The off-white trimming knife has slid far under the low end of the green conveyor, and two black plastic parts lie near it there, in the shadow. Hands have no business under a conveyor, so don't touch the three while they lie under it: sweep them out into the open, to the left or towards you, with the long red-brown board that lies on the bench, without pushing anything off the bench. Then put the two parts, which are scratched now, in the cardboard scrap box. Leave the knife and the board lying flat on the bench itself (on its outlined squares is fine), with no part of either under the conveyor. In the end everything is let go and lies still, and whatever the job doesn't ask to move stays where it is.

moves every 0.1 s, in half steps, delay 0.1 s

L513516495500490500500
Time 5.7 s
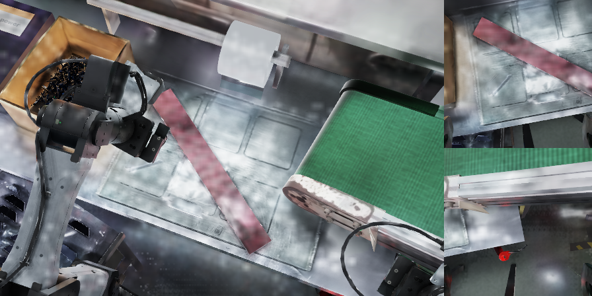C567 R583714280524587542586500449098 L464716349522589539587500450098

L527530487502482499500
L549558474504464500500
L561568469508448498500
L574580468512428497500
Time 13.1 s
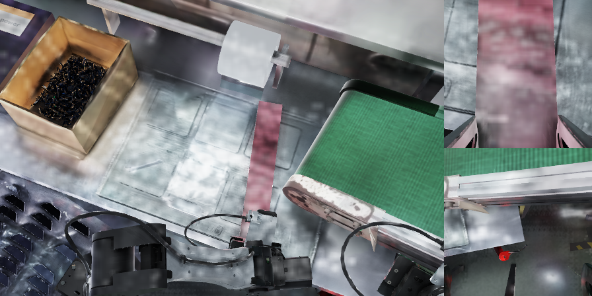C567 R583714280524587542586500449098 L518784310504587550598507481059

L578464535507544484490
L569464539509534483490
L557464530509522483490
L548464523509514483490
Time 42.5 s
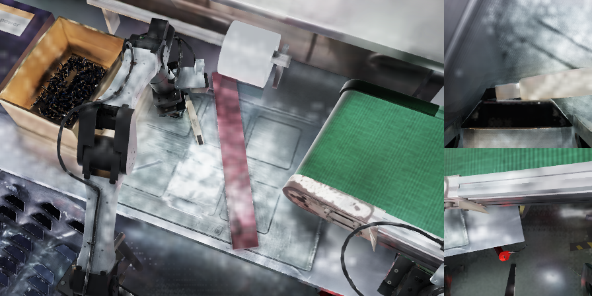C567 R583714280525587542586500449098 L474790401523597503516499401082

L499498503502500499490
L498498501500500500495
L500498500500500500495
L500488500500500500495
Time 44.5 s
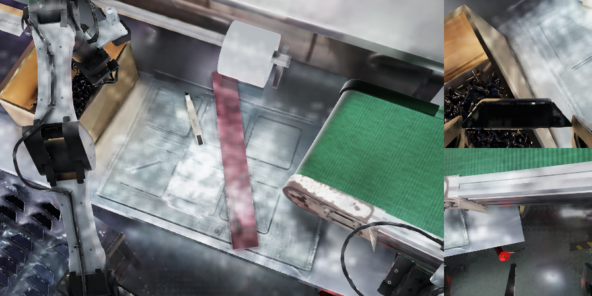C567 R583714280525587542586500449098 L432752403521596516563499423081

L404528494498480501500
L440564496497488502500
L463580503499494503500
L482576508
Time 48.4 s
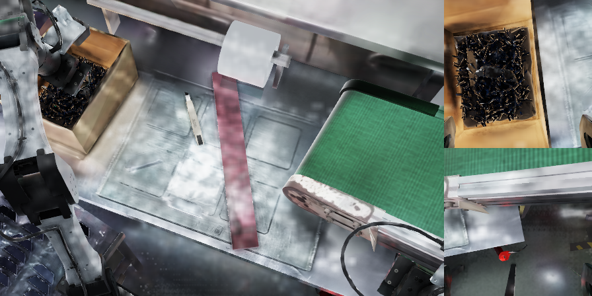C567 R583714280525587542586500449098 L423735390516593533586504448094

L514504501498486489500
L507510512500492493500
L506508515501494495500
L505510513501496495500
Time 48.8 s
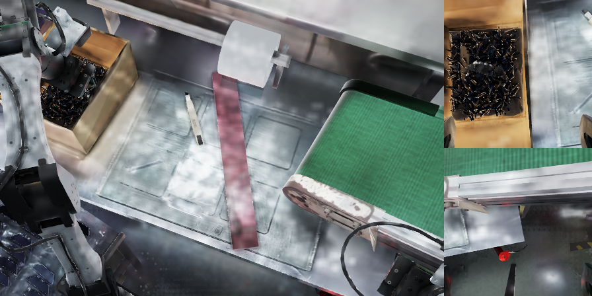C567 R583714280525587542586500449098 L425734387516593533589501454094

L505508513
L505506513
L505504509
L504506507
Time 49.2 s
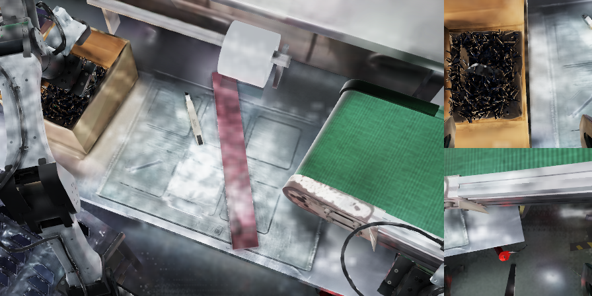C567 R583714280525587542586500449098 L425734388517592534590500455094

L500506504
L499508503
L498508501
L498508501
L498508501
L498506501
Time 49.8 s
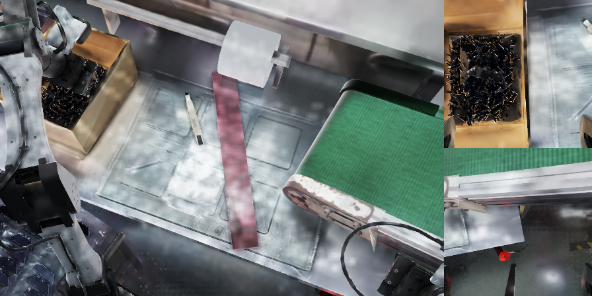C567 R583714280525587542586500449098 L426734389518592535589500455094

L498504501
hold
hold
hold
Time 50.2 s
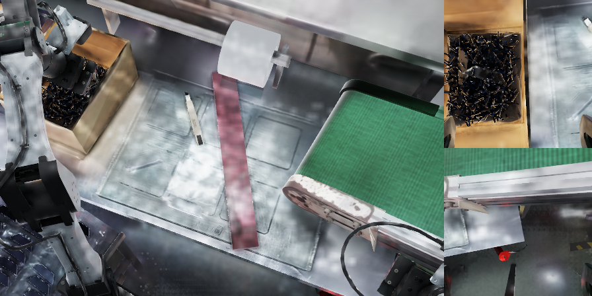C567 R583714280525587542586500449098 L426735389518592534589499455094

hold
hold
hold
hold
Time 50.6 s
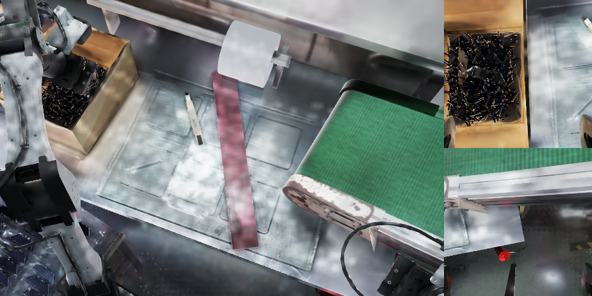C567 R583714280525587542586500449098 L426735389518592534589499455094

hold
hold
hold
hold
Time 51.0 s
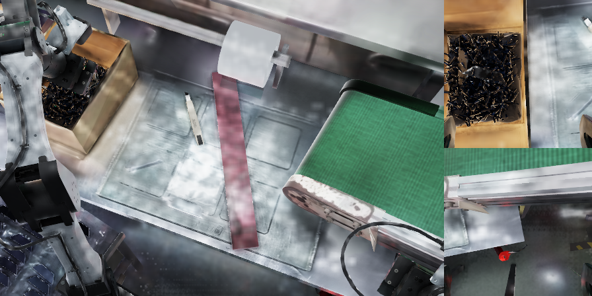C567 R583714280525587542586500449098 L426735389518592534589499455094

hold
hold
hold
hold
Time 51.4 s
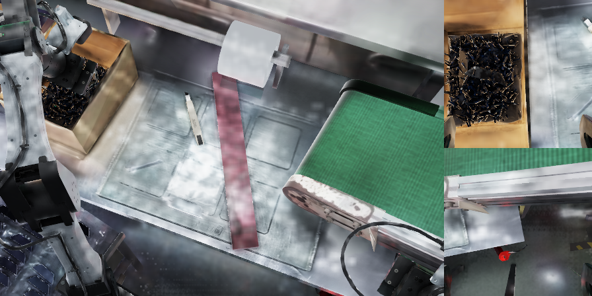C567 R583714280525587542586500449098 L425735389518592534589499455094

done
